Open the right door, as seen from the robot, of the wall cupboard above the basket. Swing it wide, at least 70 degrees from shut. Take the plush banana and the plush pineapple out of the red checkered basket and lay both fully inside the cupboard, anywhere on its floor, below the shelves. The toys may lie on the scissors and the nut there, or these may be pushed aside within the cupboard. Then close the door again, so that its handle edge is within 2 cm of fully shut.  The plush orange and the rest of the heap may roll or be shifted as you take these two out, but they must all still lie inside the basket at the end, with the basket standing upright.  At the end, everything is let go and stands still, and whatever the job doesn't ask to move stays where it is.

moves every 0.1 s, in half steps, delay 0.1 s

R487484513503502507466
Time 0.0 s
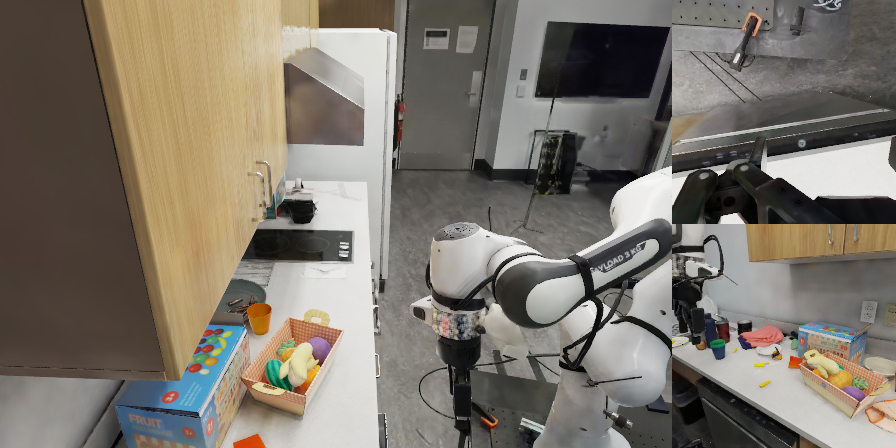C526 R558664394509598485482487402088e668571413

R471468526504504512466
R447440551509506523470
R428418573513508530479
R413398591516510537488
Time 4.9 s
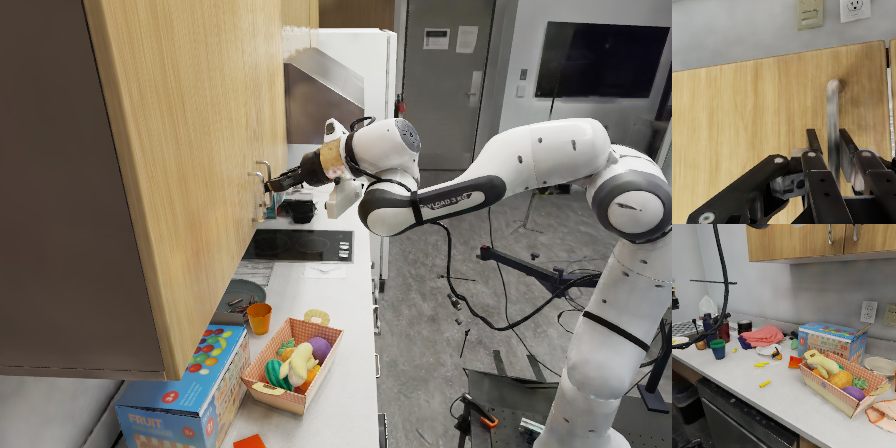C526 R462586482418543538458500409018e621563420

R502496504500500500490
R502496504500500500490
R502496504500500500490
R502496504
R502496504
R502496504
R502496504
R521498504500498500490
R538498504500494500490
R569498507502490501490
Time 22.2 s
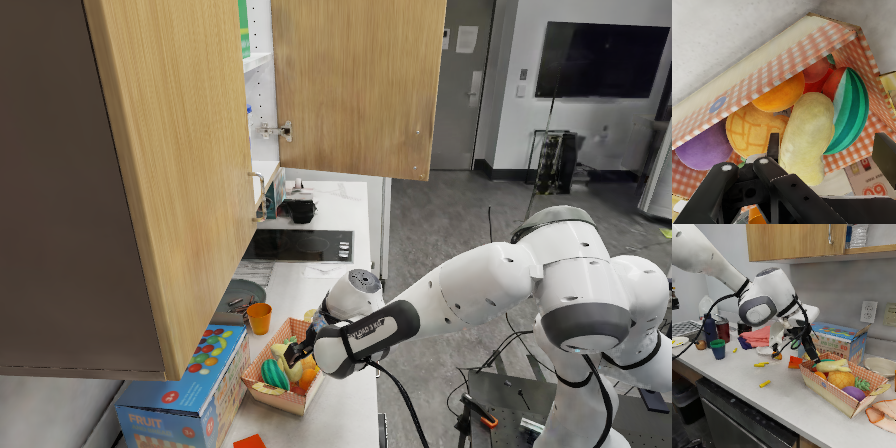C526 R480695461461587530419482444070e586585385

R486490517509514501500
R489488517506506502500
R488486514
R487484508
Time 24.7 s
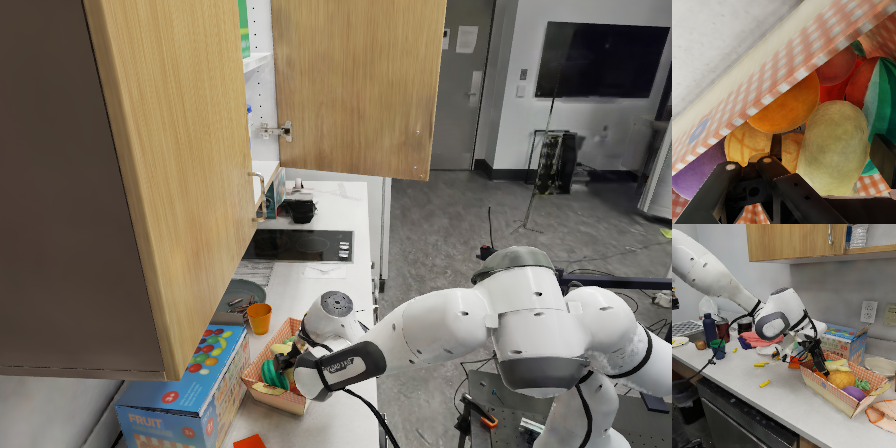C526 R473710469467587537412486454062e572601383

R496504507502498504460
R497506508502500504460
R499506509502500504461
R500504507501498503464
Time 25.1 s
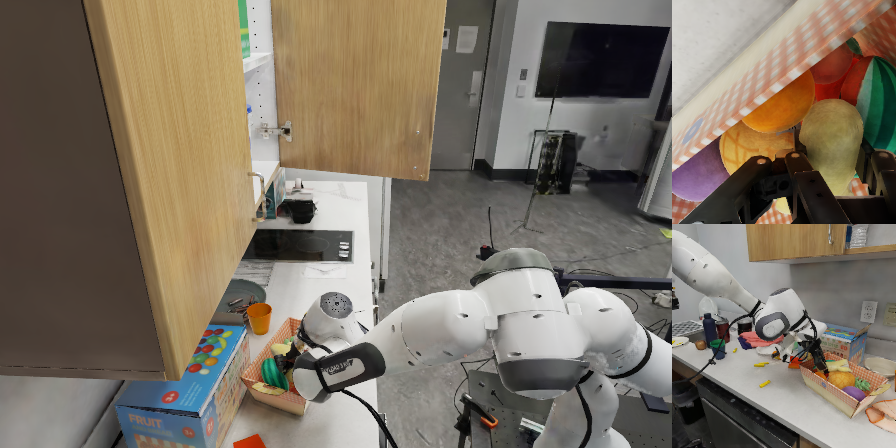C526 R472710469467586538412486454036e572601382

R498502506502498501464
R498500503500498500464
hold
hold
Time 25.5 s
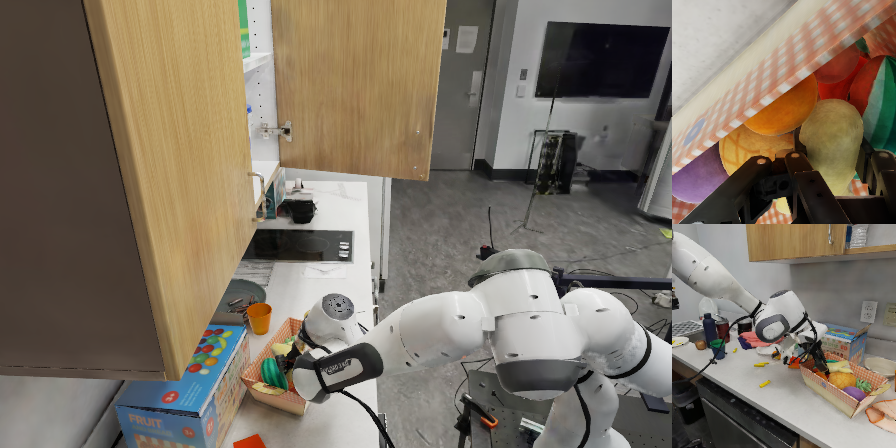C526 R472710471466586538412486454036e571602383

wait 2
R505468496
R509438494
R519394486
R532360473
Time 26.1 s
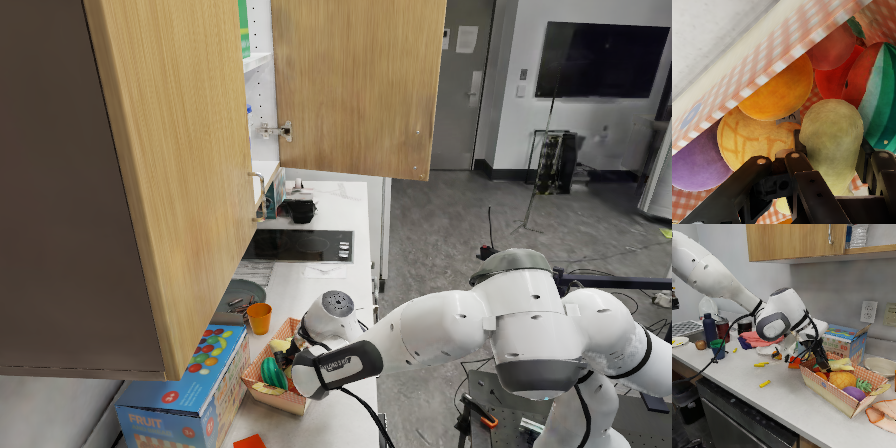C526 R471706472464585540413485453036e573601382

R539392466494502498490
R544438466491504496490
R541486474492504495490
R536504485493504493490
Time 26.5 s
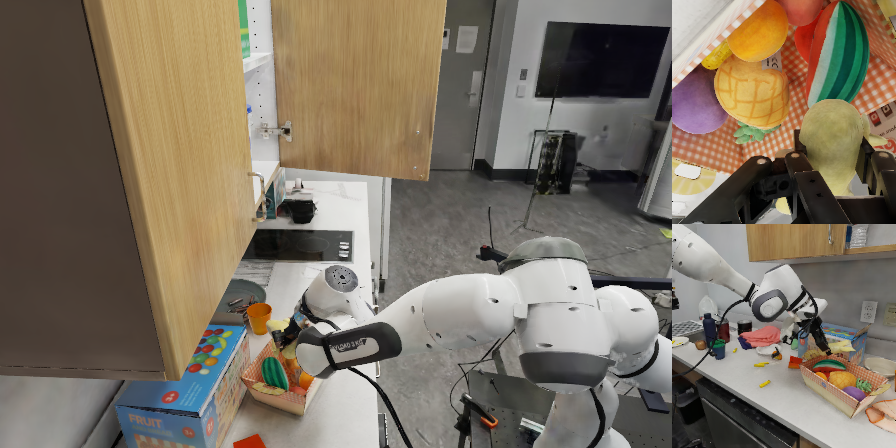C526 R471690470462584540414484451036e580595379

R530506491494506494490
R525502488496504495490
R519498489495504497490
R512494489
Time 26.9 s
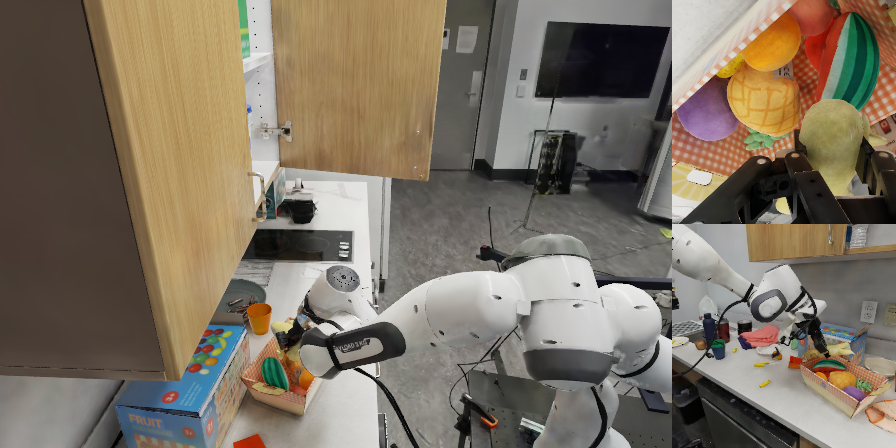C526 R474691469465585539413486453036e581594379

R507494493
R502496497
hold
hold
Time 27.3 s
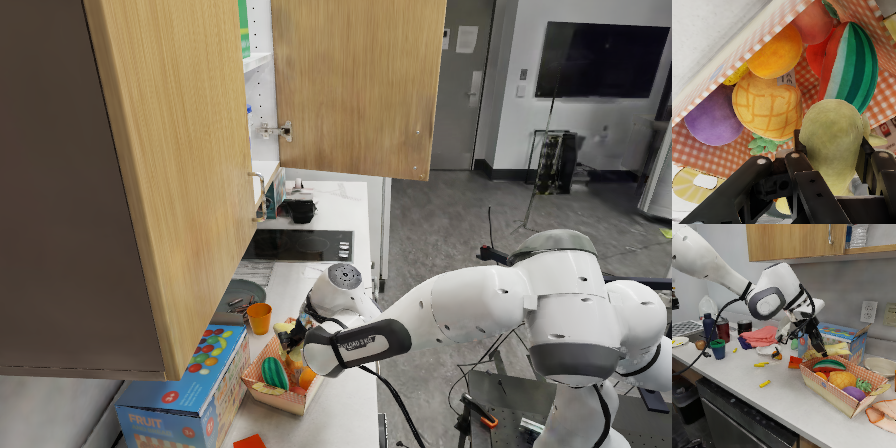C526 R475691468466586538413485454036e582592379

hold
R498500503
R498500503
R498500503
R498500503
R498500503
R498500503
R498500503
R498500503
R498500503
R498500503
R498500503
R498500503
R498476511504476501490
R501452517506452499490
R503432524506432499490
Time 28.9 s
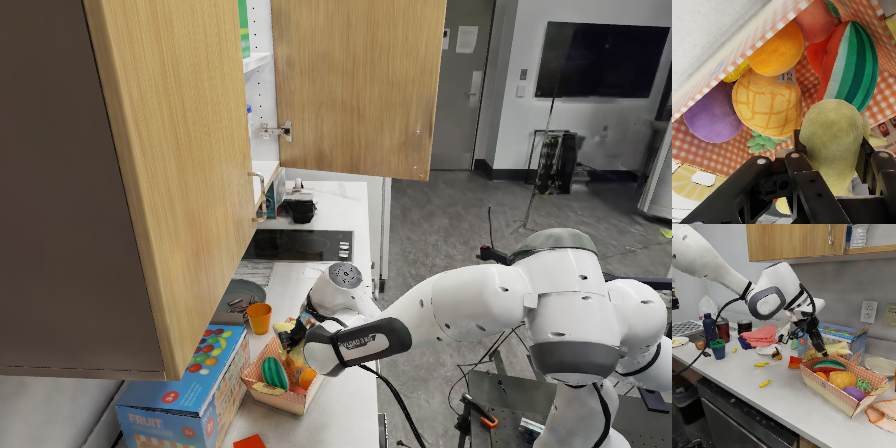C526 R475690469465585538415487449036e583590381

R508420520500422500490
R511414512496416499490
R511408502493414503490
R509406497493412503490
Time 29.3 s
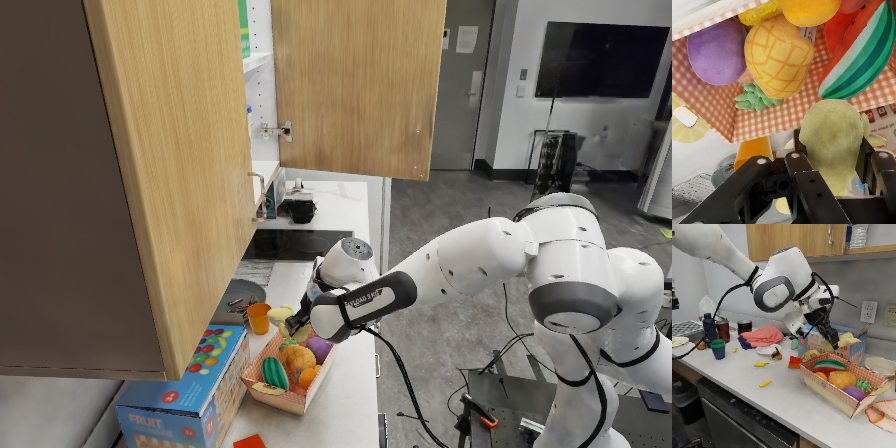C526 R476680476458585530437496423036e588580395

R508408491493412503490
R509410489496410502490
R507406493498412503490
R504400498501412503490
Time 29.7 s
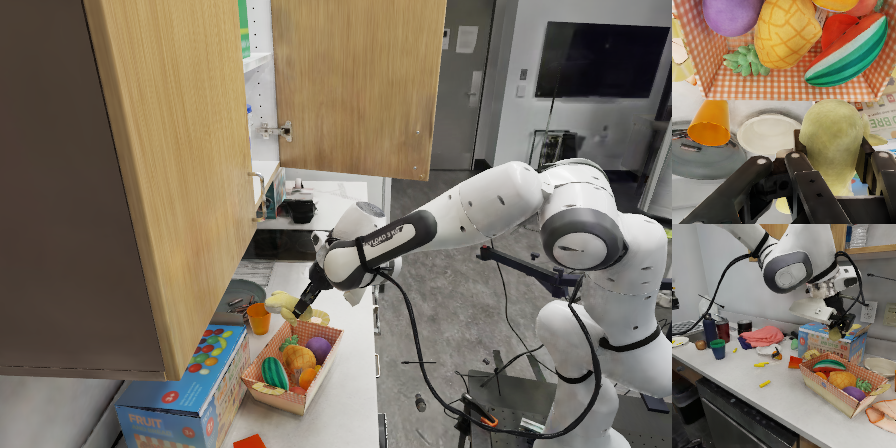C526 R477670479452587513468496405036e598570412

R503396502504414505490
R504392508508414505490
R504392512512414508490
R503386517516416508490
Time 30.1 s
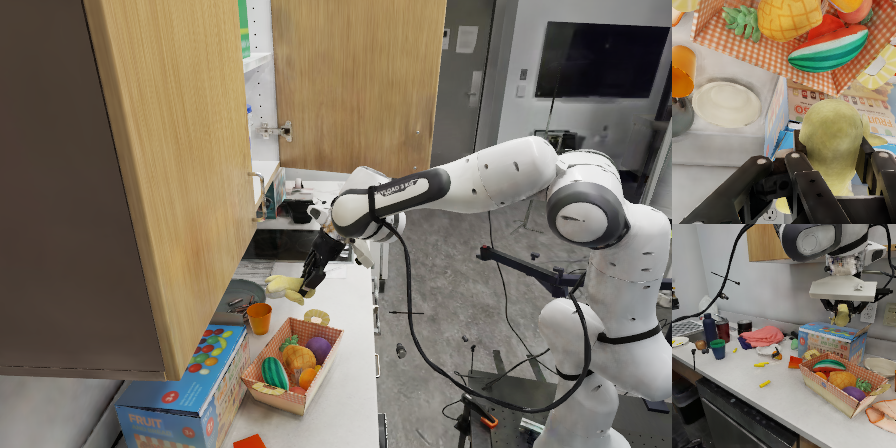C526 R479656481450586493510498401036e606567422

R503382521518418512490
R502370526524422518490
R501364532526424522490
R500350536530430531490
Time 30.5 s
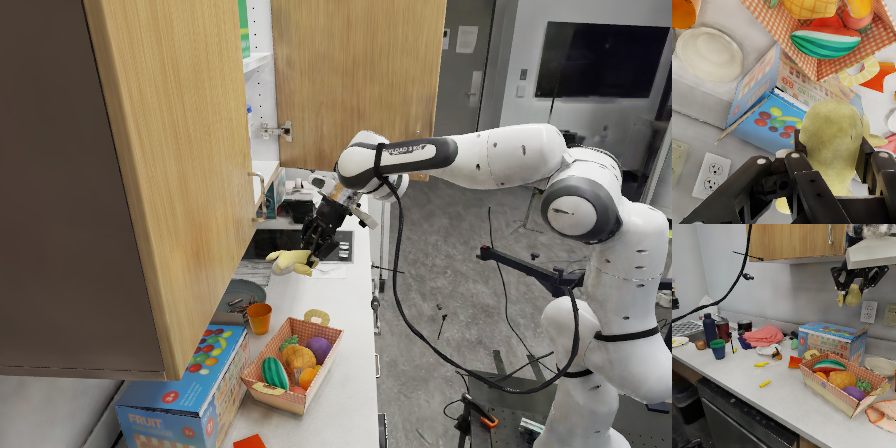C526 R481636487451585480552510415036e607567426

R499338538532434538490
R495330537532440545490
R494324534532442550490
R477332531531444551490
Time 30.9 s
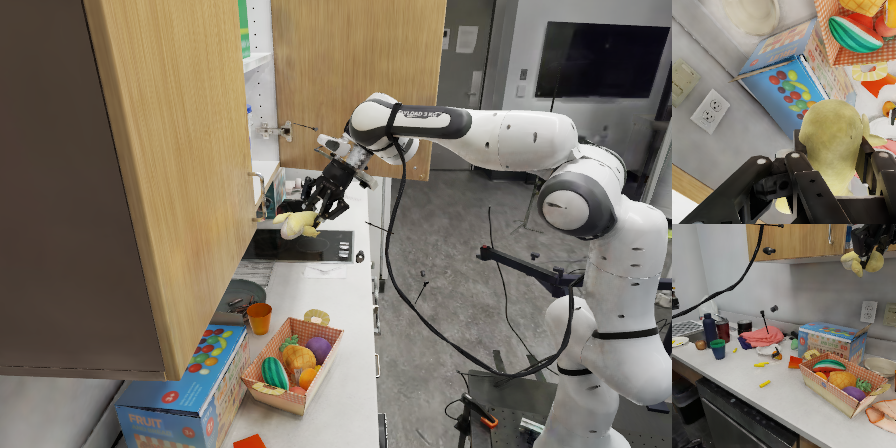C526 R483612496444580478572534439036e609567429

R460342529531446551490
R421376522529452548490
R385412518529456540490
R351460512526466529490
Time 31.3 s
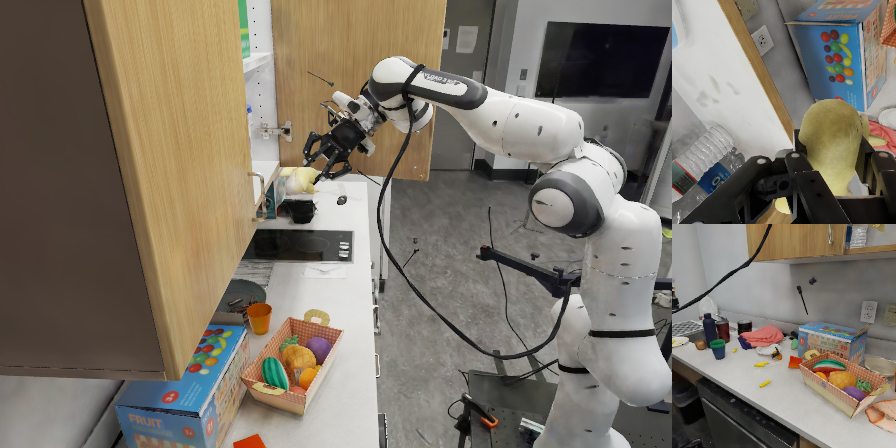C526 R481587501430566473571560463036e606568432

R328496507525472521490
R319520503519476515490
R321528499516478513490
R334530491514482512490
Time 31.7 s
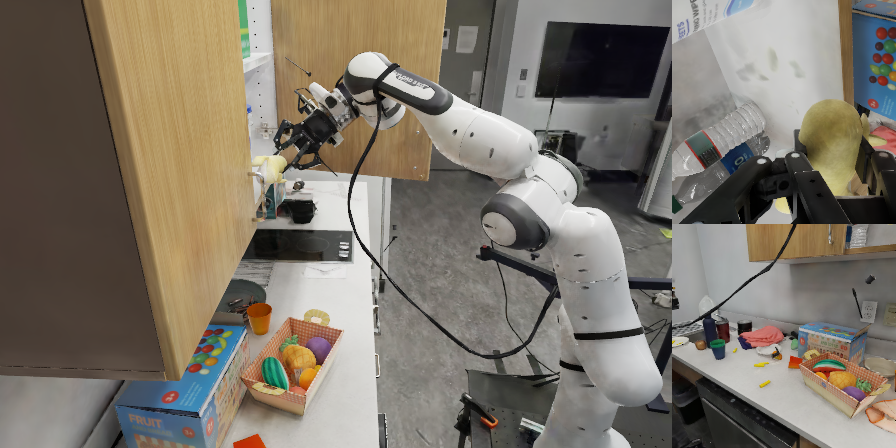C526 R460582502425559471566572478036e590578439

R353526483511484509490
R390522478507488507490
R414520456504490505490
R429520434499492504490e465548510
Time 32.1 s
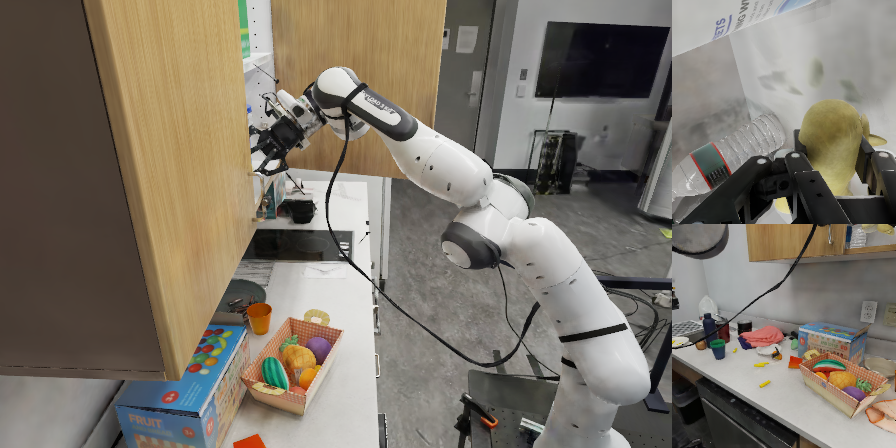C526 R442585501424558470564576487036e577593449

R440516410497494505490
R444512399495496504490
R453516397495498504490e500456416
R464520402493500503490
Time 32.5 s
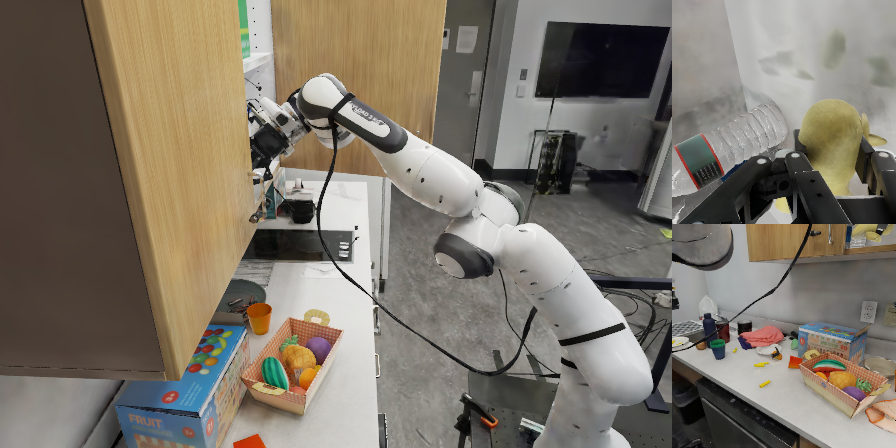C526 R435587492425559469564576491036e573596448

R481526423493500503490
R492530435492500502490
R500536450492498502490
R503538459493498503490
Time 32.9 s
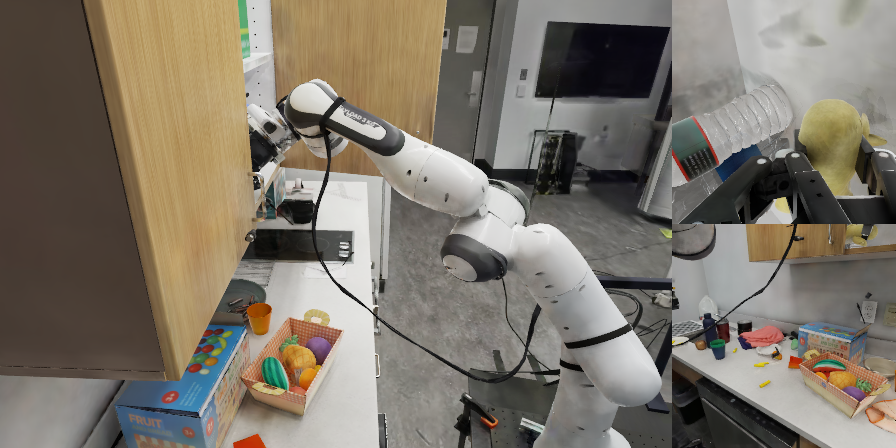C526 R429589481425559470564577490036e573592438

R505532470495496504524
R505524474496496502524
R504516479496498502524
R502512482496498502523
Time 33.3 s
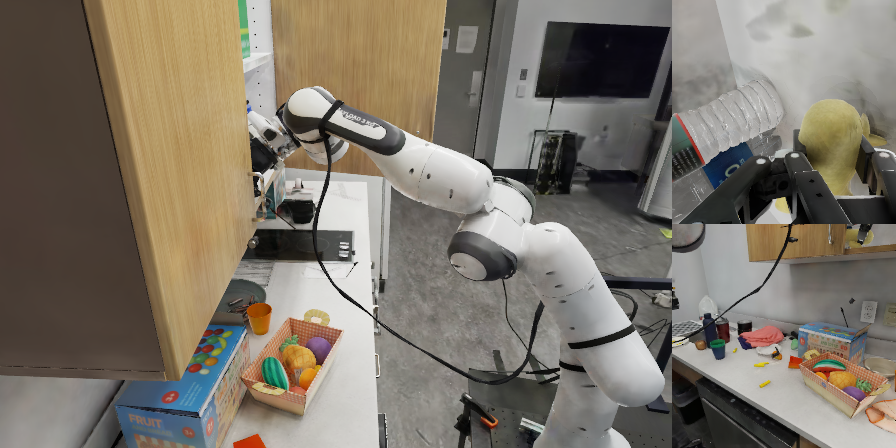C526 R430592478425558469564576489041e574589434

R500510481498498503515
R499510483498498503506
R498510484
R499510490
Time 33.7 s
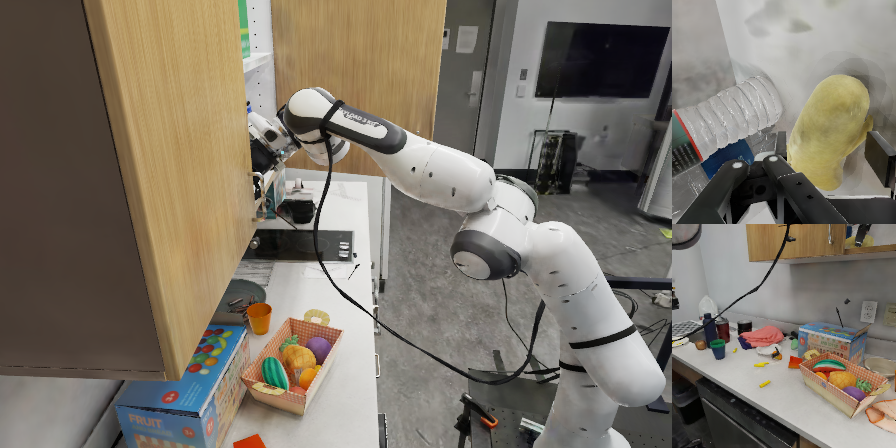C526 R430593477425558468563577489060e575588433

R502508497
R502504501
hold
R499496502
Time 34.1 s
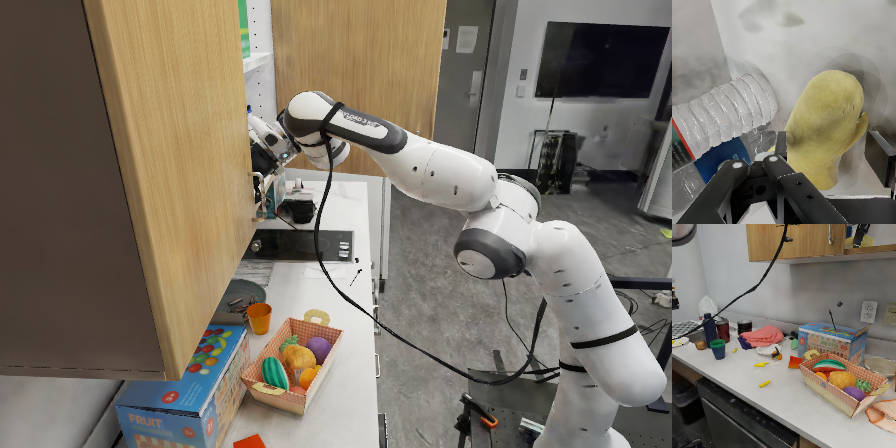C526 R430594476425557467563577489060e576586432

R499496502
hold
hold
hold
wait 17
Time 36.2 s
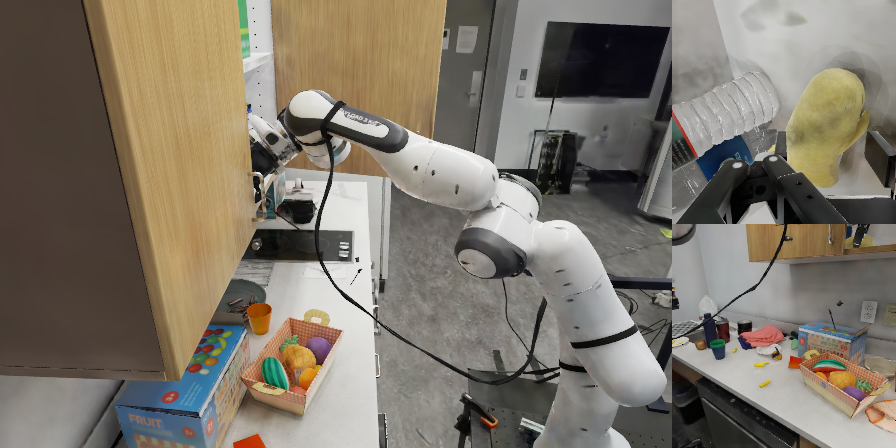C526 R430594476424557467563577489060e576586432

hold
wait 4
R517486507
R536472514
R570456525498502499528
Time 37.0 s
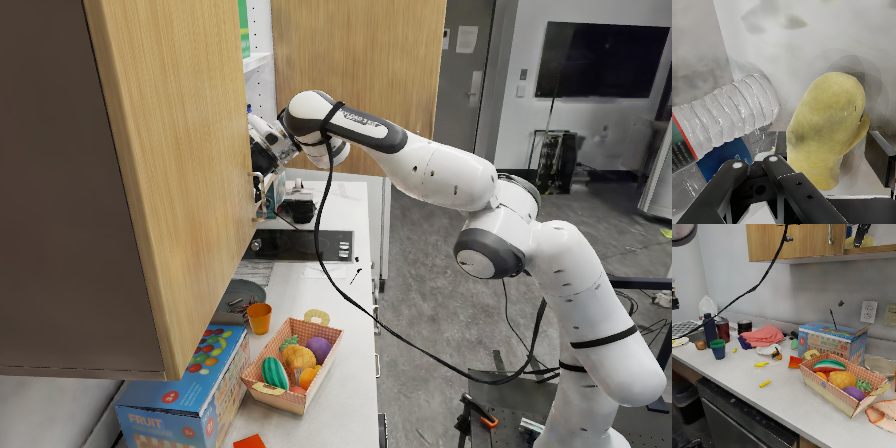C526 R430593477424557468563577489060e577586432

R602446531497504498528
R647458532490512493525
R680478525485520490516
R701500515477526487508
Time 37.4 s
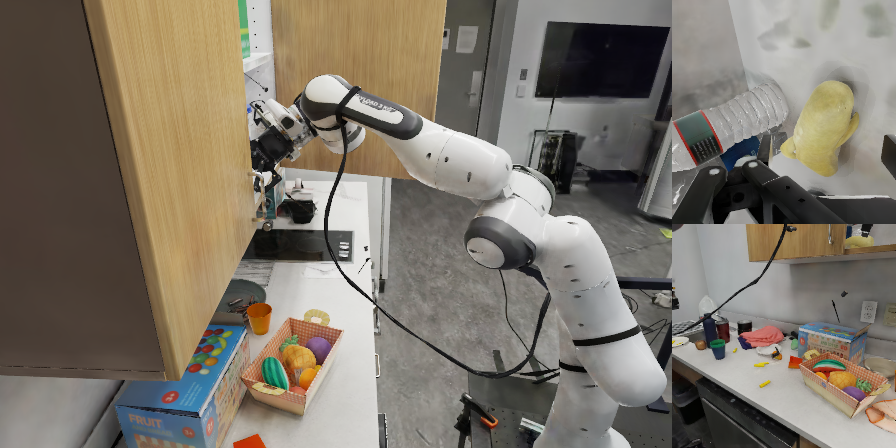C526 R440585485422557473561578486084e584580432

R710520502472530489500
R692556488466536490500
R674586476462538489500
R633620458459540490500
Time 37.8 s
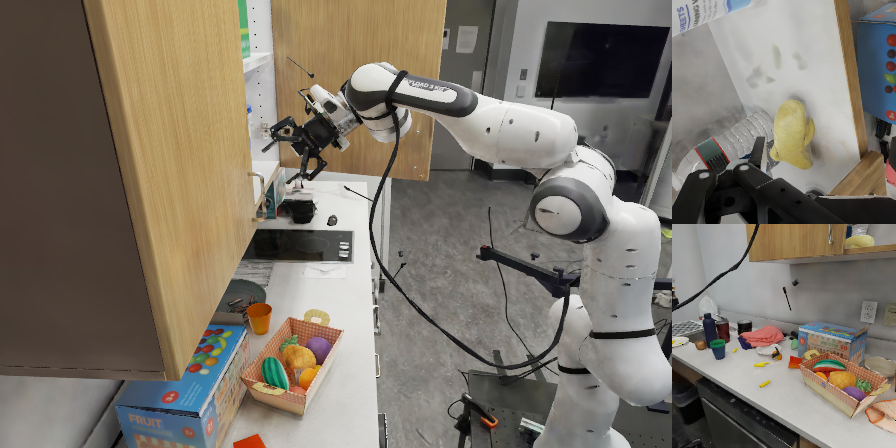C526 R466582496421559487560573466088e608567429

R599638448462544489500
R562650443464546489500
R540656447466550487500
R526660457468552486500
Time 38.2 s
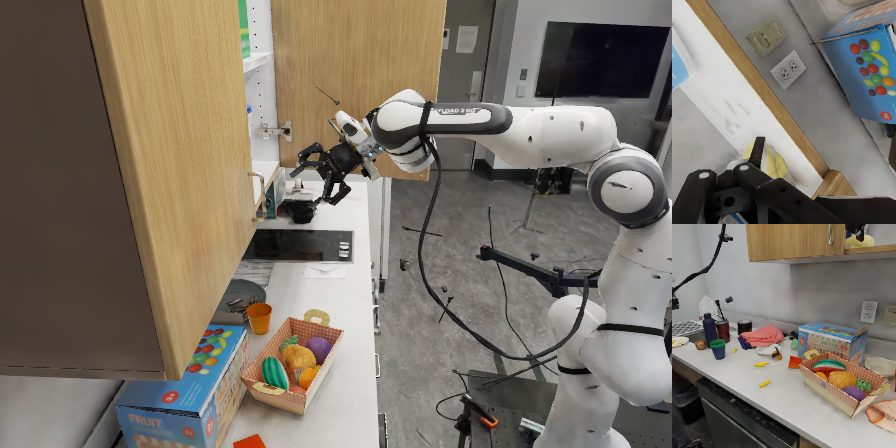C526 R478598494421562497550561439088e627564431

R518660469469556485500
R515658474471556483500
R510658481473558482500
R507656486473558482500
